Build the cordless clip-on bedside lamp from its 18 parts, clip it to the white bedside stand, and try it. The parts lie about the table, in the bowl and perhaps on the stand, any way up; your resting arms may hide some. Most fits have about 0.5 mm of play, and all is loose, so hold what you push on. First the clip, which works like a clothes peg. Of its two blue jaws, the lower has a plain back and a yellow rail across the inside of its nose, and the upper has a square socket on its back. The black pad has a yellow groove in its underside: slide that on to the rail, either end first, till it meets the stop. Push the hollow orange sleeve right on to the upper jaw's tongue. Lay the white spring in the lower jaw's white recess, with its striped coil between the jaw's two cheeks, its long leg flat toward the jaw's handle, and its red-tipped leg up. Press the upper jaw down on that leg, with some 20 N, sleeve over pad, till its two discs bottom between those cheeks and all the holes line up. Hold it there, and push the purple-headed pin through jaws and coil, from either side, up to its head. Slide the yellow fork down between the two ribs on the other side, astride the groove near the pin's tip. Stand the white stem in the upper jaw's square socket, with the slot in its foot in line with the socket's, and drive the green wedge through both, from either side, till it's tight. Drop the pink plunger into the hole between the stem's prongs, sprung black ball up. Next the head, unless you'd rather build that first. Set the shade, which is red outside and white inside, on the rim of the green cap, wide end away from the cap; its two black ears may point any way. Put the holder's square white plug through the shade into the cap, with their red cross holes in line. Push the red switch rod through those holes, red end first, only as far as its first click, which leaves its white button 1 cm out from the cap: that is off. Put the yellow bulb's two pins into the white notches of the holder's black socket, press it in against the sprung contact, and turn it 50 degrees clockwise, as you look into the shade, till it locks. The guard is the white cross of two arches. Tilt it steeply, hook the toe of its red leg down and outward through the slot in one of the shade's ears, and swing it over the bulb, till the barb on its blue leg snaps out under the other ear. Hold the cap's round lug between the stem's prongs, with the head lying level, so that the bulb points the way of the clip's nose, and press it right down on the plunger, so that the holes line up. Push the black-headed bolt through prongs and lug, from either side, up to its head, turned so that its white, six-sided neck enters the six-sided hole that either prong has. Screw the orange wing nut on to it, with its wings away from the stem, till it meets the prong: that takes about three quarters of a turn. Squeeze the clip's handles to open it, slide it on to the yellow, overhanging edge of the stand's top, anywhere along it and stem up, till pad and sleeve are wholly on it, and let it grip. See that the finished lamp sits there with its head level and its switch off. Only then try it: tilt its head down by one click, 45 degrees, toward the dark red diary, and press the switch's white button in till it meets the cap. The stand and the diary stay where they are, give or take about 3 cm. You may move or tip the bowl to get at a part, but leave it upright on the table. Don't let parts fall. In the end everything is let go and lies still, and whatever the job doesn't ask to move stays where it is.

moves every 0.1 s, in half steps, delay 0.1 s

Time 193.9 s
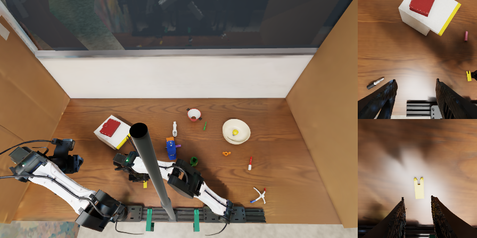C556 R448740316500600500600500509034 L385684320501587550600499499047

L500494497
hold
hold
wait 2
R504520508
R507538516497502503500
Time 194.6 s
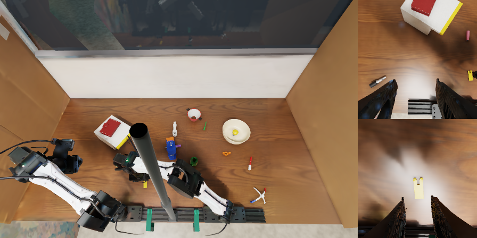C556 R449741316501600500600499509034 L385683319500587549600500500047

R509538515
R505536509
R502534507
R500536503
R502532501496500499500
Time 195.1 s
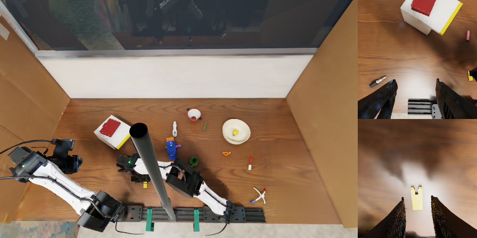C556 R450748316500600500600500509034 L385683319500587549600500500047

R500522503
R497518500
R494516498497498503500
R495518493
R495520491499498502500
